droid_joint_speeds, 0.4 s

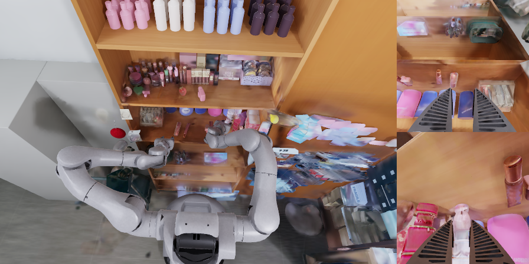R joints 36 -7 -148 -92 -11 -39 49, 713 -173 41, 70 -33 -63, 44 90 1, 33. L joints -58 64 153 -146 61 12 -61, 527 194 123, 71 0 -70, 0 100 0, 43. Camera -119 4 1270, 52 1 -85, 4 -100 2

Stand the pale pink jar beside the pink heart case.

[0.07, -0.02, 0.01, -0.08, 0.00, 0.00, 0.02, 0.77, 0.00, 0.00, 0.00, 0.00, 0.00, 0.00, 0.00, 0.63]
